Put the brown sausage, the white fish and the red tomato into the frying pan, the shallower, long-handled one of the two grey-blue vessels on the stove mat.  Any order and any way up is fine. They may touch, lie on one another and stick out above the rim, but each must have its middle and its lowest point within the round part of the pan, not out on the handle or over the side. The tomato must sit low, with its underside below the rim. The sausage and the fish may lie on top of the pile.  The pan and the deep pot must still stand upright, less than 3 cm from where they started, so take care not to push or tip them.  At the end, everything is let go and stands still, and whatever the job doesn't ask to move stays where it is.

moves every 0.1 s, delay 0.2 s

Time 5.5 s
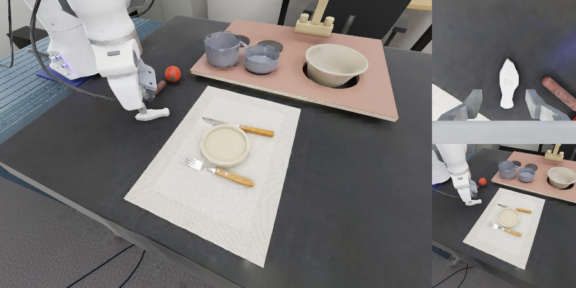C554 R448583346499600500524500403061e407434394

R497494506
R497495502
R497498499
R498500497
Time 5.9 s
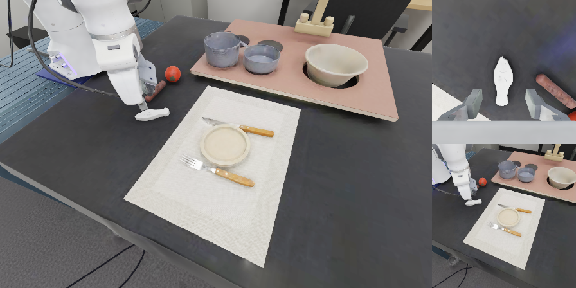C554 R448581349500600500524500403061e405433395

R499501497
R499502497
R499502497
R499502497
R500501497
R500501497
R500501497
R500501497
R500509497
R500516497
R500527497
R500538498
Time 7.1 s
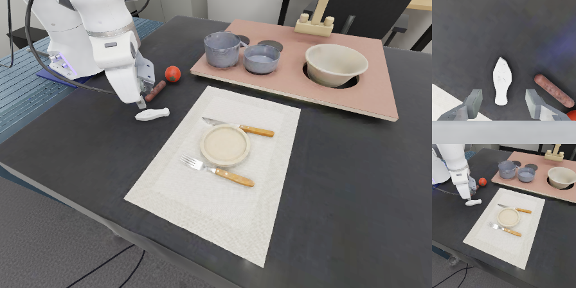C554 R447581349501600500523500403061e404433396

R499541497
R499540495
R501534494
R503528493
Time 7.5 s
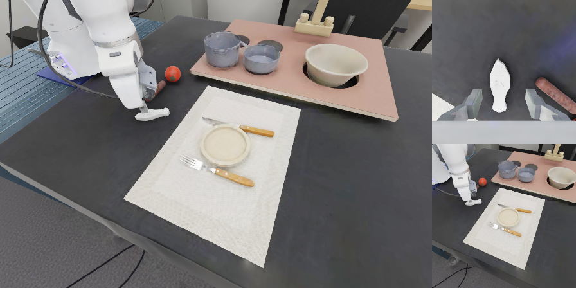C554 R447588350501600499522499402060e410437392

R504522494
R504518495
R503514495
R503512496
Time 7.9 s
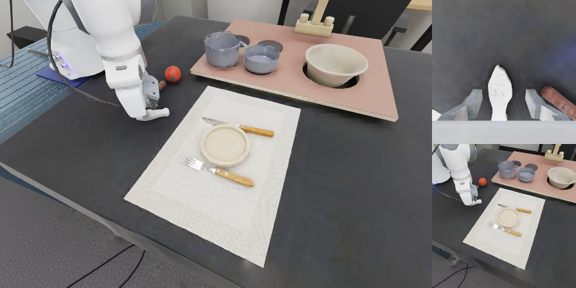C554 R447593349500600499522499402061e415440388

R503510496
R503510497
R502510497
R502510497
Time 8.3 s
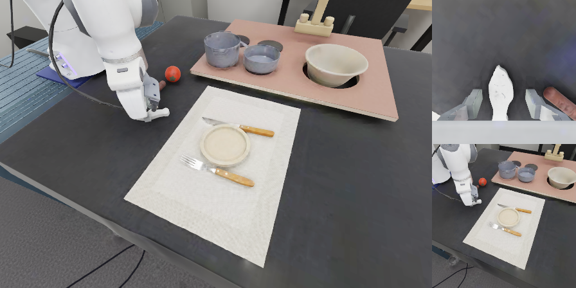C554 R447593349500600499522499402060e416441387

R502510497
R502510497
R502510497
R502509497
R501508497
R501505498
R501502499
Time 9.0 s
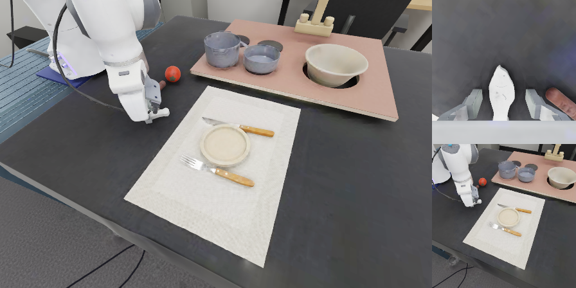C554 R447595349500600500522500403060e417442386

hold
hold
hold
hold
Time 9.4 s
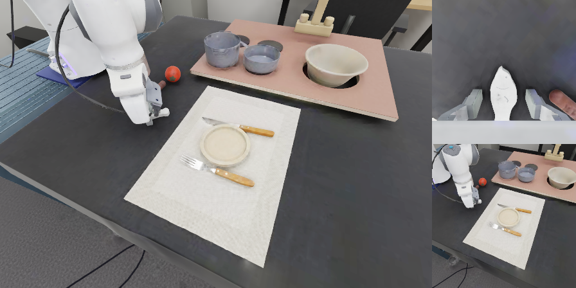C554 R447596348500600500523500403061e418443385

R500499500500499500460
R500499500500499500460
R500499500500500500460
R500499500500500500468
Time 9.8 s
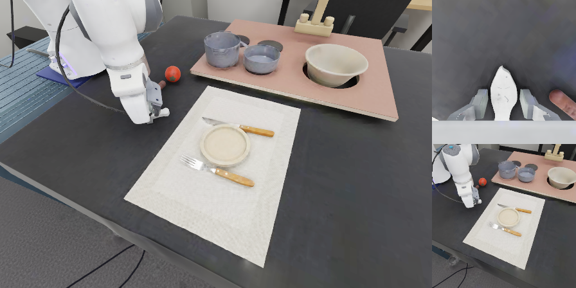C554 R447596348500600500523500403034e418443385

R500499500500500500468
R500499500500500500468
R500488500
R500477500
R503452503500502500490
R507430507501503500490
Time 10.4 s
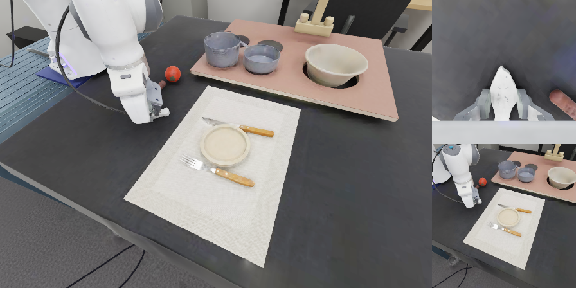C554 R447596348500600500523500403034e417442386

R520414519501507499490
R529407532502510498490
R541418545502513498490
R549433550501514499490
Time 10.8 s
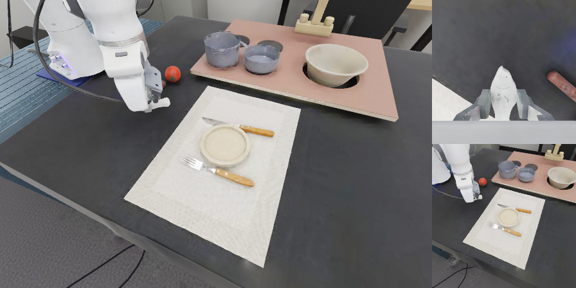C554 R454577347499600499520499402034e405434396

R559454550500515500490
R567472547500515502490
R573488545499516503490
R577498543500517504490
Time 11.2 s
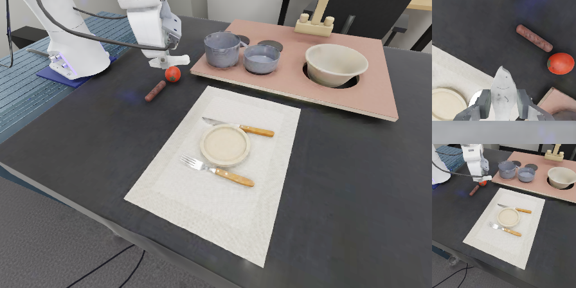C554 R470559360503600501508500400034e392429404

R580505542500518504490
R582509541500518504490
R583511541500517504490
R583512541500517504490
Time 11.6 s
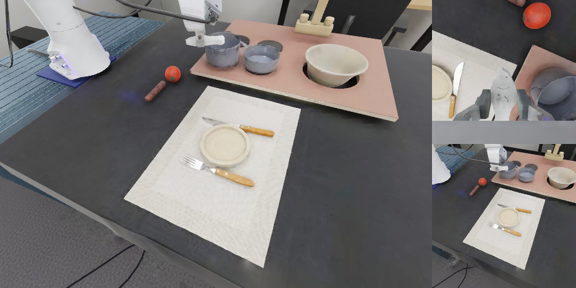C554 R492556374504600500494500400034e402431406

R578516538500515504490
R574519535499514503490
R560523527499511503490
R548525521499510503490
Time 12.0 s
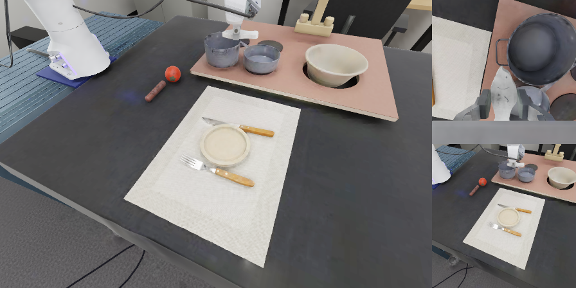C554 R516558388503600501481501402034e419438408

R534524513499508503490
R524522508499507503490
R515517504499505503490
R509514503499505502490
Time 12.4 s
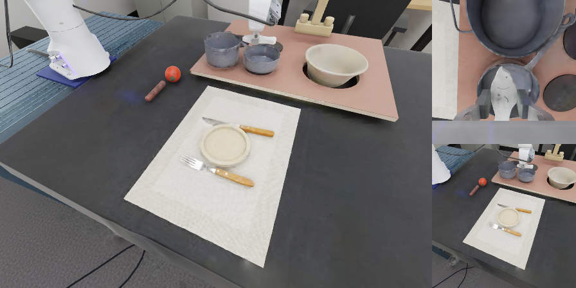C554 R530566394502600501475501403034e431446410

R506510502499504502490
R504507502499504501490
R503504501499504501490
R503501501499504501490
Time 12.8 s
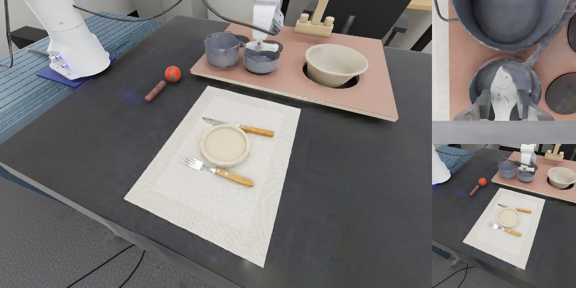C554 R533571395501600501474501404034e436450410

R503500501499504501490
R503500501499504501490
R502500501499504501490
R502500501499504501490
R502500501499504501490
R502500501499504501490
R502500501498503501490
R502500500498503501490
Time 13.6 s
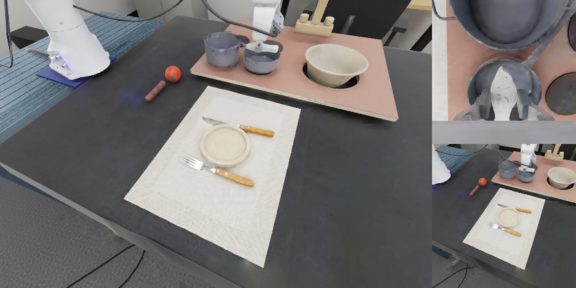C554 R533571395501600501473501404034e436450410

hold
hold
hold
R499500498
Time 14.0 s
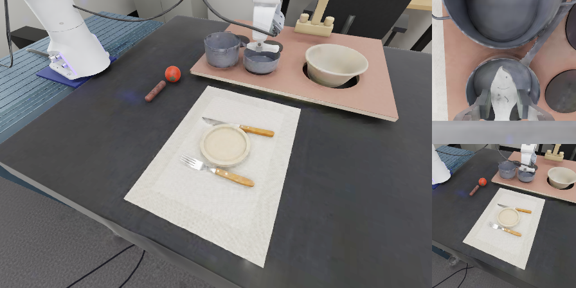C554 R534571396501600501471501404034e437451411

R500506498
R502513497
R503521497
R504527496
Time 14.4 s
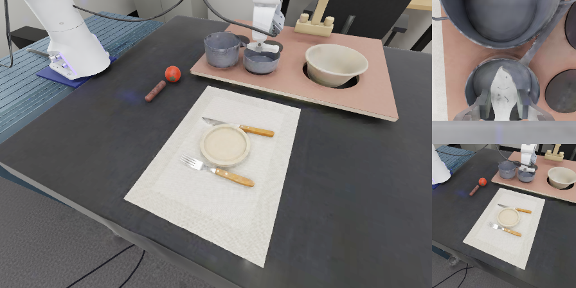C554 R534572396500600501470501405034e438452411

R504526497
R504524497
R503518498
R503512498
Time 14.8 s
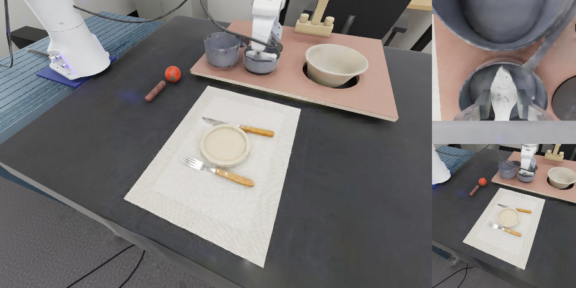C554 R534579396499600500470500405034e440454411

R503508499
R503505499
R503503499500500498514
R502502499500500498514
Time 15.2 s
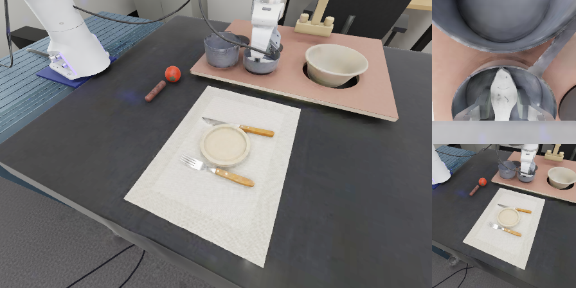C554 R534584395498600500470499405034e443457411

R502501499500500498511
R502501499
hold
hold
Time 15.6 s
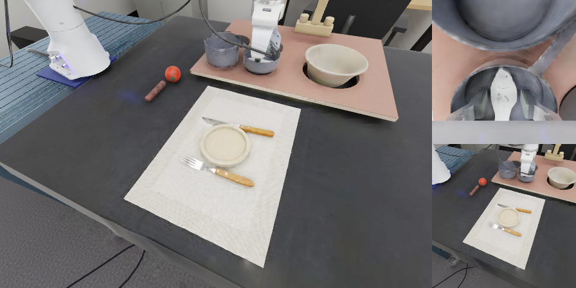C554 R534584395499600500470499405046e443457411

R500491500
R500480500
R492458498500497500500
R484438497500495500500
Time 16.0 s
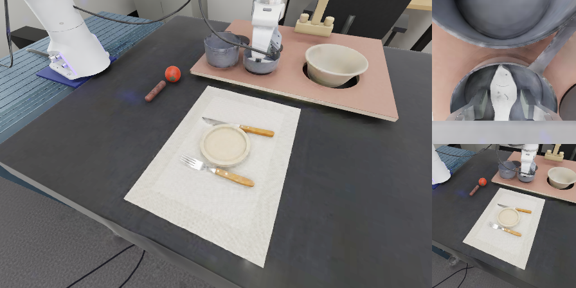C554 R535583395500600500470500405046e442456411

R457436491500486501500
R430442484500476502500
R405461478499467502500
R392476477499461502500
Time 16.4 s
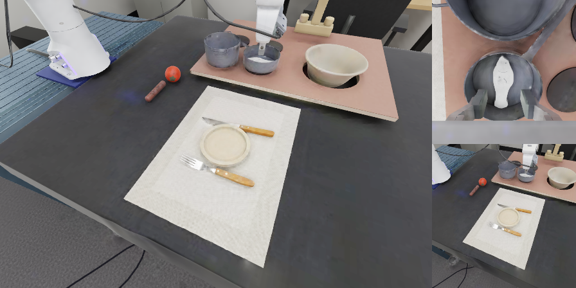C554 R533569394502600500479501402046e434449410

R389487479499457501500
R391492482500454500500
R393494483499451500500
R396493484499450499500
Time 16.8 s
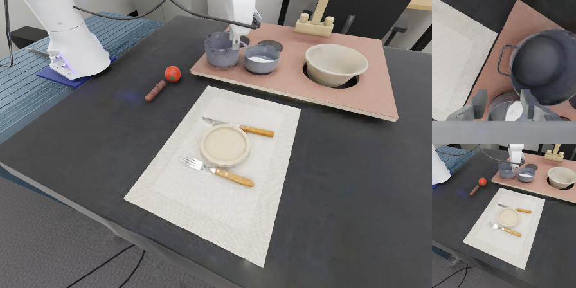C554 R505565386500600501518501402046e416437407

R397497484499451499500
R398500484499452498500
R404509484499456498500
R410517486500460498500
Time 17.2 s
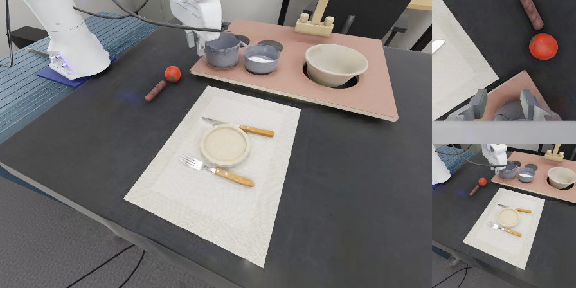C554 R481565381499600501557501418046e402431406

R427524491500468499500
R443528495500474499500
R461528499500480500500
R473528500500484500500
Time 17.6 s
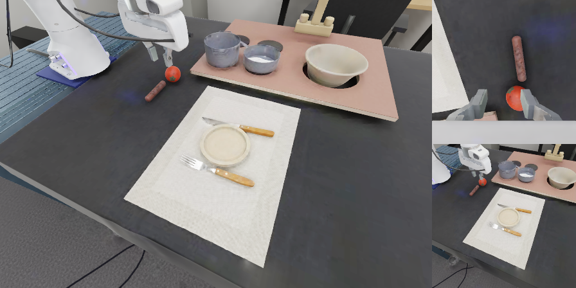C554 R457571376500600500583501444046e392429406

R482526500500488500500
R488525500500492500500
R491521502500494501500
R492517503500496501500
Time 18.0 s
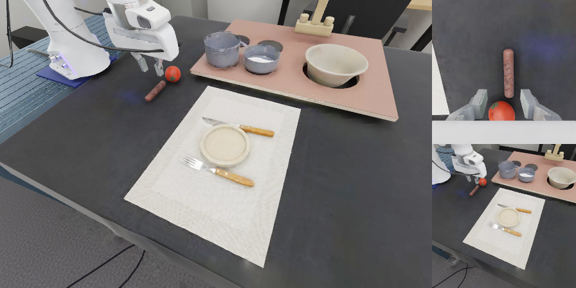C554 R450579375501600500590499456046e397430404

R494513503500496501500
R496510503500497500500
R497506502500497500500
R497504501500497500500
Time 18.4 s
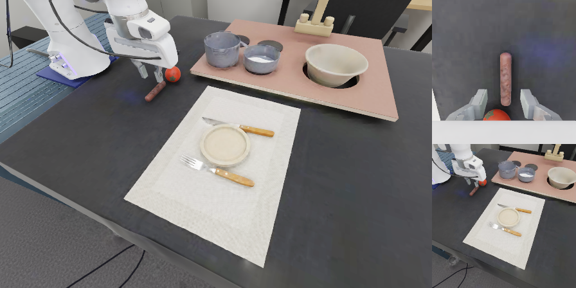C554 R449584375500600500590500457046e403432403

R497502499
R496501499
R496501499
R496501500
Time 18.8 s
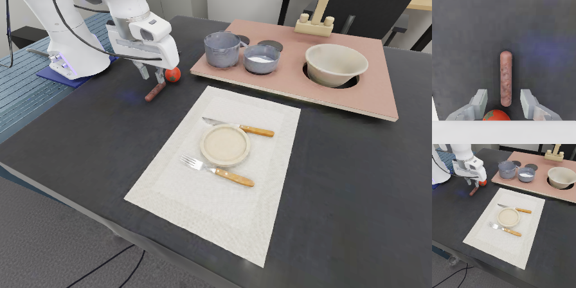C554 R449584376500600500590500457046e405432403

R495501500
R495501500
R495501500
R495501500
R495501500
R496501500
R496501500
R497501501
R497500501
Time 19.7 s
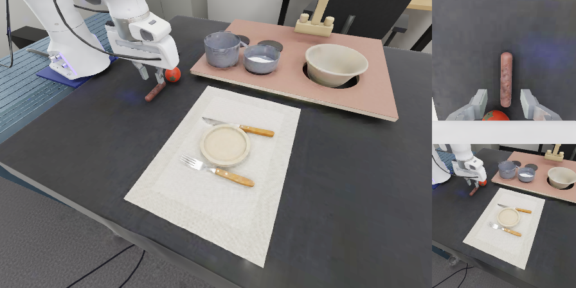C554 R449584375500600500591500459046e405432403

R497500501
R498500501
R498500501
R498500501
R497500501
R498500501
R498500501
R498500501
R497506501
R497512501
R497520501
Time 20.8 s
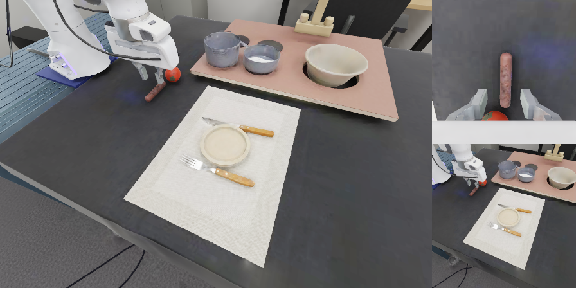C554 R449585375501600500591500459046e406433402

R498525501
R499525500
R502523498
R504519498
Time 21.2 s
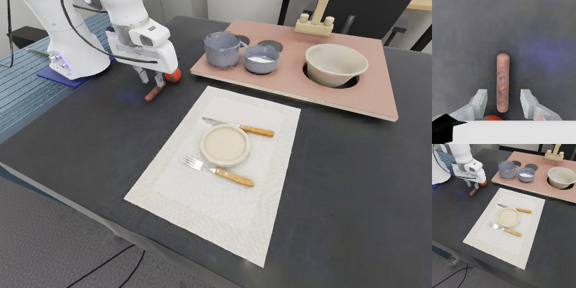C554 R447589376501600500591499459046e410435400

R505514498
R504510498
R504508499
R504505499
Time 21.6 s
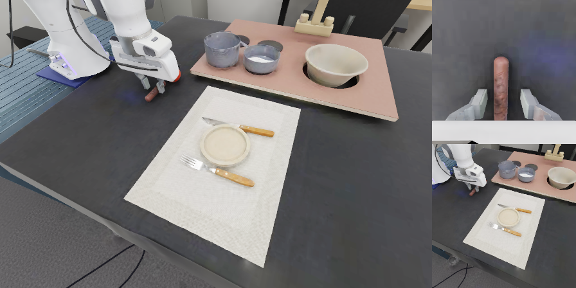C554 R447595376500600500591500459046e417439395

R504503499
R503501499
R503500499
R503500499
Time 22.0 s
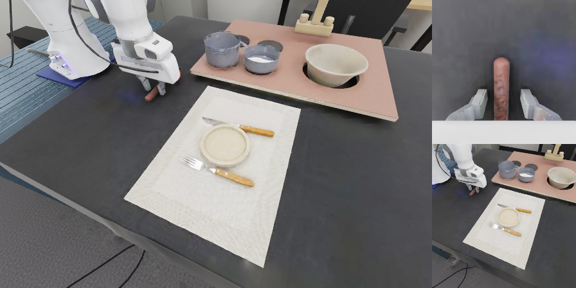C554 R447596376500600500591500459046e418440394

R503500499
R503500499
R503500499
R503500499
R503500499
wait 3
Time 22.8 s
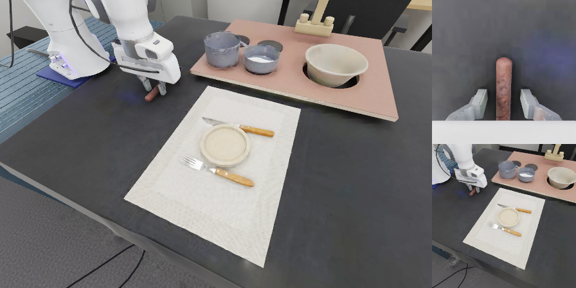C554 R448596376501600500591499459046e418440394

hold
hold
R499501500500500501460
R499501500500500501460
R500500500500500500470
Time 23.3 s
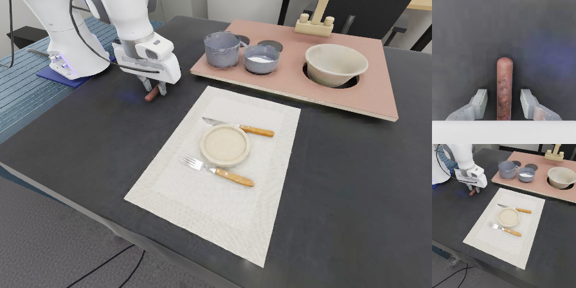C554 R448596375501600500591499459039e418440394

R500500500500500500483
R500500500500500500483
R500500500500500500483
R500489500
R500478500
R501452501500502501490
R504428503501504501490
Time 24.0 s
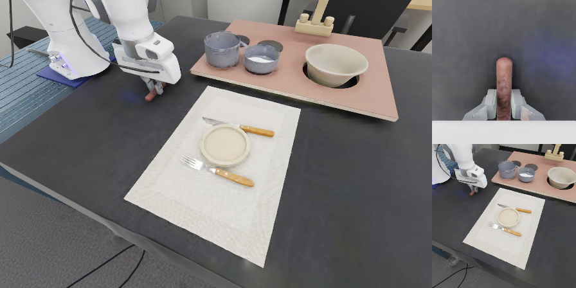C554 R448596375500600500591500459019e417439395

R515407510501513499490e369457533
R522392519501522498490e353464531
R537393526501531497490e374475525
R551402527500535496490
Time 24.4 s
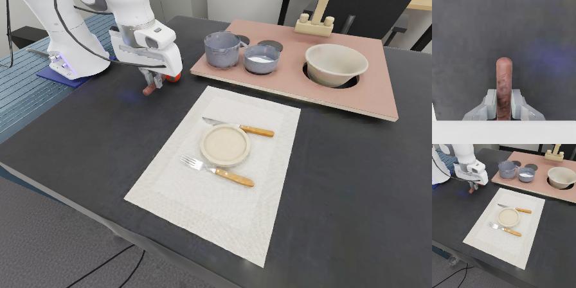C554 R451584373497600499589503455019e405433402

R565429528499538497490
R575455528499540499490
R584480529500542502490
R590496528501543503490
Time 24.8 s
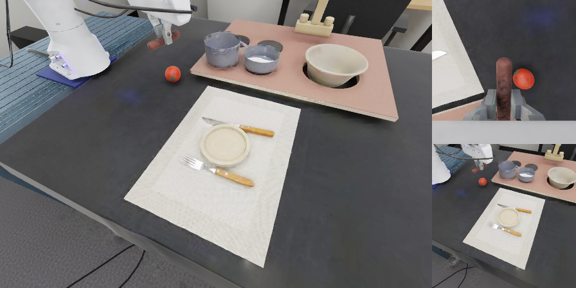C554 R467555379502600500569498427019e381428408

R594507526501544504490
R597511524502544504490
R597515524502543504490
R597516523501541503490
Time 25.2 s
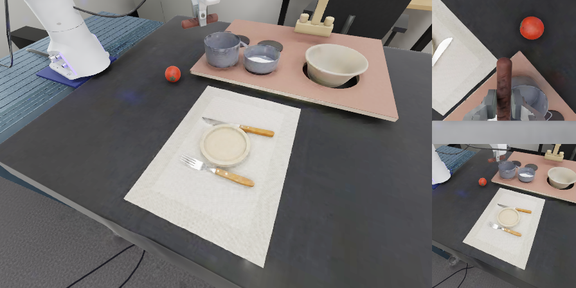C554 R492550387503600499532498405019e395430409

R591521522501537503490
R584525522500533503490
R566530518500526502490
R552531514500520502490
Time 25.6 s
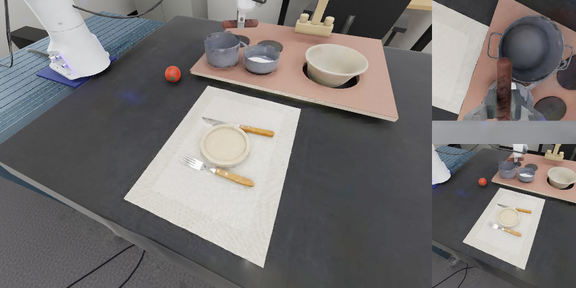C554 R522556393502600500490500401019e421439409

R534528509500515502490
R523523505499511502490
R514515504499508501490
R510510504499506500490
